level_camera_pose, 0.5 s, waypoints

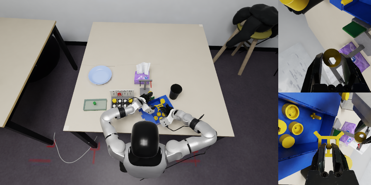R 158 960 410, -54 63 56, -48 -78 40, 10. L 88 939 508, 54 45 71, -57 82 -8, 29. Camera 1077, 1 87 48, 100 -1 0
R540740352446563556452422540010 L522735377554545571443582492029

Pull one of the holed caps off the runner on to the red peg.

R539740352445563555451423541000 L524735381555543571441580497000
